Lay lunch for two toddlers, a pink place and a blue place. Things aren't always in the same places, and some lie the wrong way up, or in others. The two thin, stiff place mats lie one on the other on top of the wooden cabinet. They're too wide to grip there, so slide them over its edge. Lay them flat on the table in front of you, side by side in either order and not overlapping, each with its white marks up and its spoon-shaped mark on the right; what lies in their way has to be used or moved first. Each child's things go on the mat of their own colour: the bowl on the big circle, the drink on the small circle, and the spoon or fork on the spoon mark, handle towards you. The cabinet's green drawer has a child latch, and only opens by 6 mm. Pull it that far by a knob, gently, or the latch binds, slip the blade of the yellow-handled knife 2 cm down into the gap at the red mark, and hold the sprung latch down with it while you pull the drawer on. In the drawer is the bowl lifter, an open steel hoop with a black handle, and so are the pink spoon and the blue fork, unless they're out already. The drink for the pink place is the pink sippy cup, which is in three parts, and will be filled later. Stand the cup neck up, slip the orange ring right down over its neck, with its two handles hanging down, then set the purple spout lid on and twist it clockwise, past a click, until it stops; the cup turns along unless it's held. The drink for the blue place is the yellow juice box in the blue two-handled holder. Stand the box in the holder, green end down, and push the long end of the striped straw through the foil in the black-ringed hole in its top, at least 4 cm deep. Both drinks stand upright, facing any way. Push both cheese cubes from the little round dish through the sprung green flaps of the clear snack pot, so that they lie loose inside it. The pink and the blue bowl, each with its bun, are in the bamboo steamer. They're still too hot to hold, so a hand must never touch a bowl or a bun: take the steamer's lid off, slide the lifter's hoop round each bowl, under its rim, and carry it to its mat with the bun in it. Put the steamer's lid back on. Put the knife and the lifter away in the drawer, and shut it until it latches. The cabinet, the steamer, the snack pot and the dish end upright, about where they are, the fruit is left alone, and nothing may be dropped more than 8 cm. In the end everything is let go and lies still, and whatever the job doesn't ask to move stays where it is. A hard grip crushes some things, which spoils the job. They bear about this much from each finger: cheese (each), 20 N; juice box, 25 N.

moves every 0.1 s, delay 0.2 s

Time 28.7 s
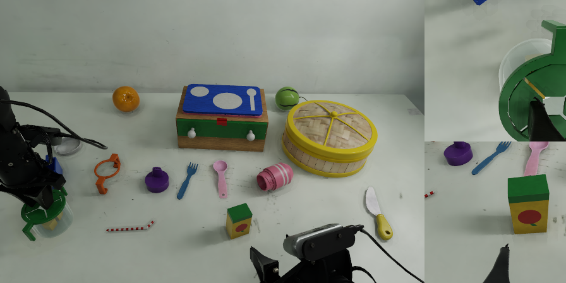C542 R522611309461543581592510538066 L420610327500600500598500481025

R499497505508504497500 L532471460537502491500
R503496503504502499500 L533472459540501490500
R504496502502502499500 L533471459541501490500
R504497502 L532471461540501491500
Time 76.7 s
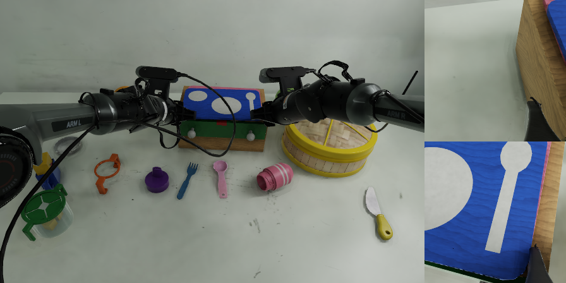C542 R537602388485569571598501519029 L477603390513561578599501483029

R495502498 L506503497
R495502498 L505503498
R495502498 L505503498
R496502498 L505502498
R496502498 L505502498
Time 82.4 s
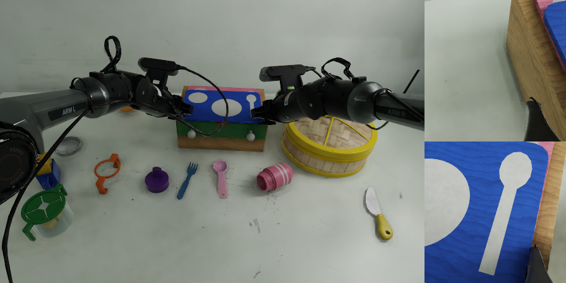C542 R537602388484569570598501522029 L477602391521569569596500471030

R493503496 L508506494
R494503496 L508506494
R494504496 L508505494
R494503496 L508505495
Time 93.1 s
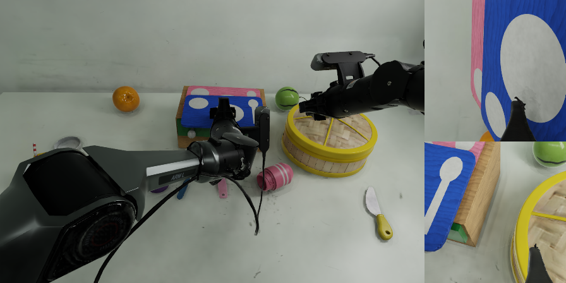C542 R557589376483569571598501522029 L505604381490543590504590457049

L502500499
hold
L503500496500500500460
L504500493500500500460
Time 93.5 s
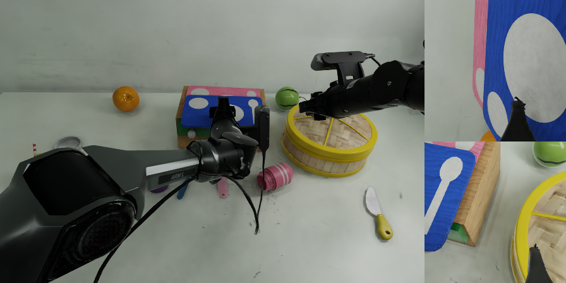C542 R557589376483569571598501522029 L505603381490543590505590457049

L502500494500500500466
L502501495500500501483
L502501494499499499488
L501497492500499499491
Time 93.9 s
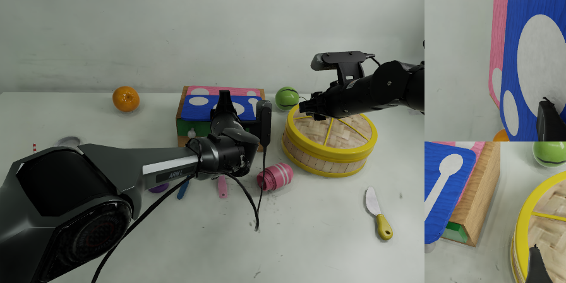C542 R557589376483569571598501522029 L506597382490537592502593463010

L501489491502498498492
L501481491504498499493
L501484492503499499495
L500478494504499500495
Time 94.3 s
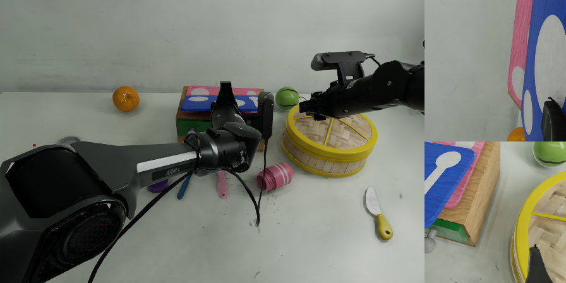C542 R557589376483569571598501522029 L506593382490534593503594466006

L498480496504499500495
L498484497503499501495
L499489497
L499492497
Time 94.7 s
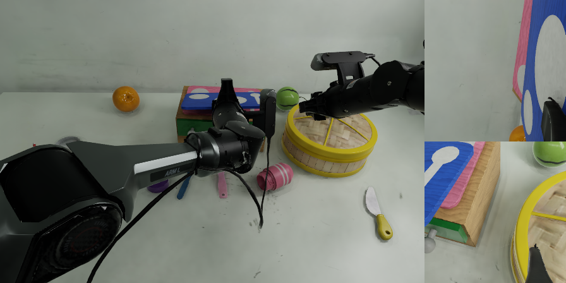C542 R557589376483569571598501522029 L506589381490532594504595468006

L499492497
L499492497
L499493498
L500496499
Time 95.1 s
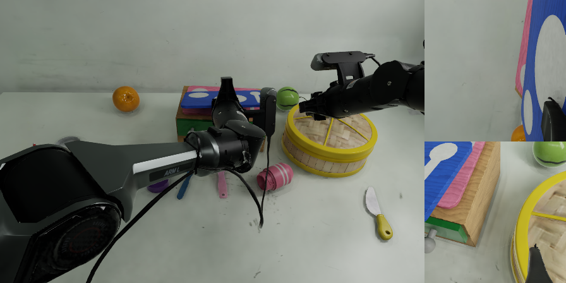C542 R557589376483569571598501522029 L506588380489532594504595468006

L500499499
hold
hold
L490494476499500500495
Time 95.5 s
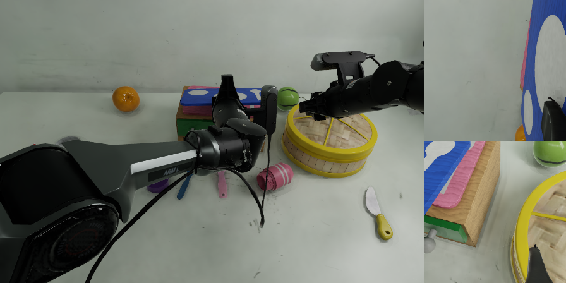C542 R557589376483569571598501522029 L506587380489531594503595469006

L479487452497500500495
L473485436496500499495
L473486433496499498495
L476493442496499498495
L479500450496498499495
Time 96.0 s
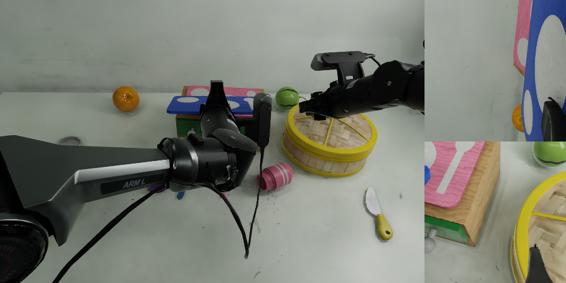C542 R557589376483569571598501522029 L500583364490534593501594466006

L478508452496498499495
L477513450495498499495
L476528446495498498495
L475540444495498498495
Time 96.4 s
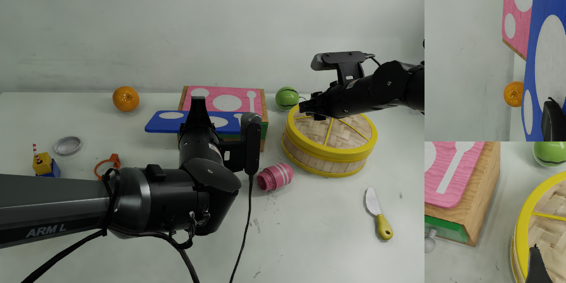C542 R557589376483569571598501522029 L492581344490537592500593463006

L476554447495498498495
L478561452496498499495
L482558462497498499495
L486554470
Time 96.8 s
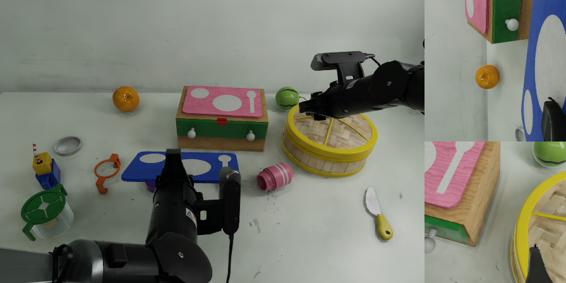C542 R557589376483569571598501522029 L484596325490542590500590457006

L491545482
L494537491
L496530497
L496526499
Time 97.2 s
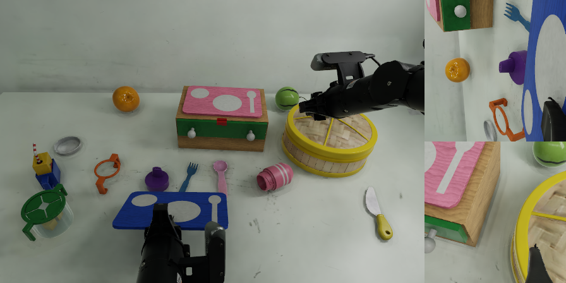C542 R557589376483569571598501522029 L481611317490544589501590456006

L496518500
L495510500
L495505500
L494503500
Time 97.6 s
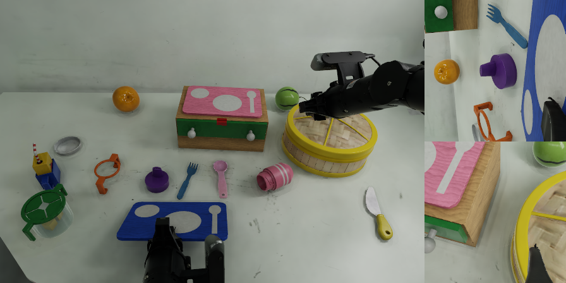C542 R557589376483569571598501522029 L482617317490544589502590456006

L494503500
L494504500
L495503500
L497502500
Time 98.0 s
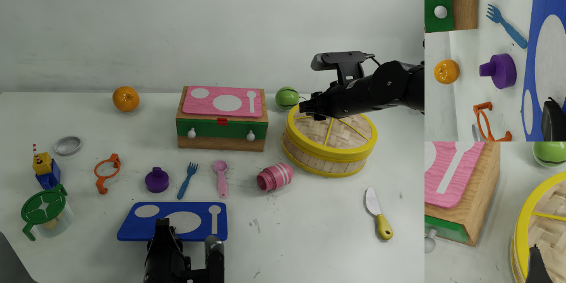C542 R557589376483569571598501522029 L481617317490544589502590456006

L498501500
hold
hold
hold
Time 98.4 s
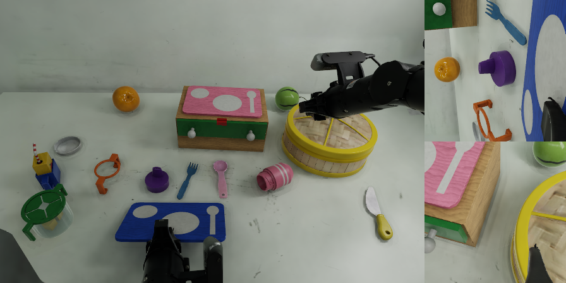C542 R557589376483569571598501522029 L481617317489543590501590457006

R488506520 L499501499495499500540
R476513540500501499500 L499502499489500500540
R469518551 L500504498485500500540
R464521550 L502505498483500499540
R469521539 L504505498483500498540
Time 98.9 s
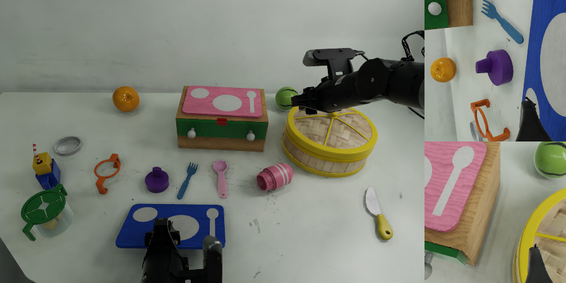C542 R552592388484568571598501520029 L480618317488549586500587450050

R473520529499501500500 L505504499483501498533
R480519515 L506503499483501498516
R484517506 L506503498483501498505
R489510501 L507503498483501497500
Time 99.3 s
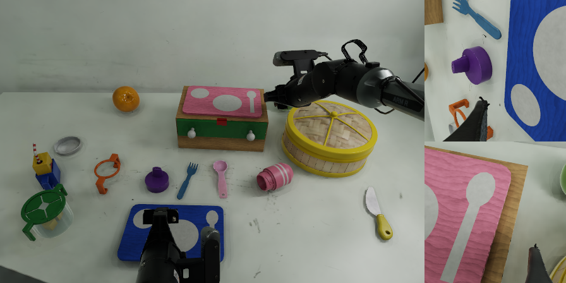C542 R544600399485569571598501520029 L479619316487564576500577436098

R493503501 L508502498483502497500
R495497501 L508501496483502497500
R496495501 L509501494483502496500
R496495501 L510499485489502496500
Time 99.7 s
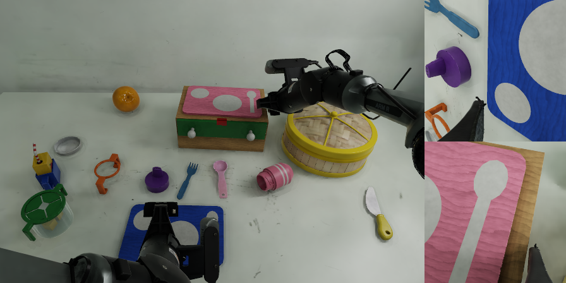C542 R542604399486571569598501519029 L478620315485576563500564423099

R496495501 L511497478494502496500
R496496501 L510489477498502496461
R498497500 L507483475499502497461
R499498500 L504467488499500495460
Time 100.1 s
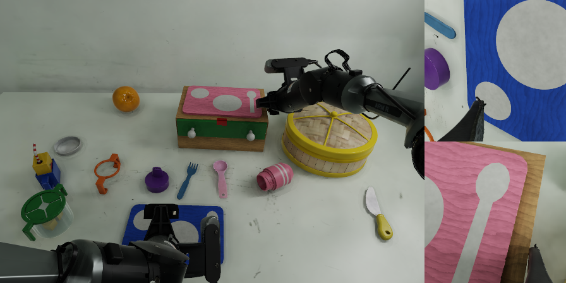C542 R541603400485570570598501519029 L480619310486582556502557418085

L503453500499498493465
L503450528501493486478
L503451552503489479492
L501457568505485475500
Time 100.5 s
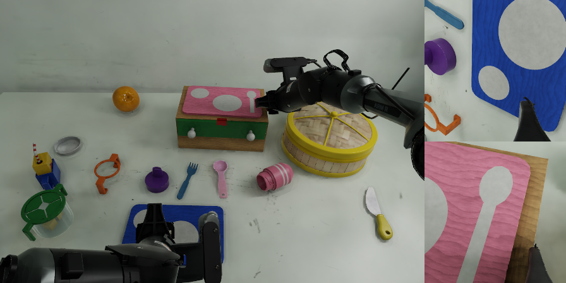C542 R541603400485569570598501520029 L479607309488582556508557418031

L504459573506485472500
L506465577507485471500
L505472580507485470500
L504481583508484470500
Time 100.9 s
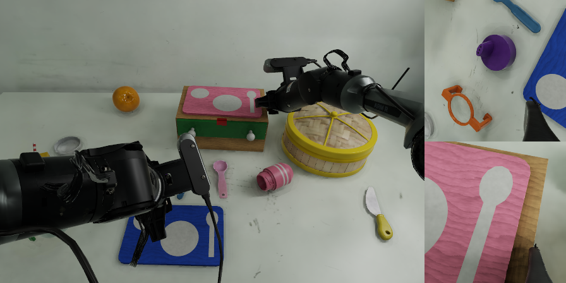C542 R541603400485569570598501520029 L476596331496582558541554426030

L504485585509483470500
L503487586509483469500
L502486587509482469500
L501485588510481469500
